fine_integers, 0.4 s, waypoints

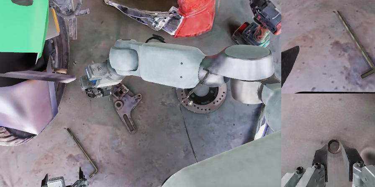R 433 130 14, 1 47 -88, 100 -3 0, 20. L 211 283 101, 70 -11 -71, -15 -99 0, 100. Camera 117 67 1201, 21 -8 -97, -35 -94 0
43289,13047,1419,-19820,-19214,-4882,2021,21059,28314,10136,28385,-2128,11741,10048

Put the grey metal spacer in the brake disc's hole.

43368,13270,6147,-19758,-19160,-4925,552,21108,28306,10149,28382,-2087,11734,10059
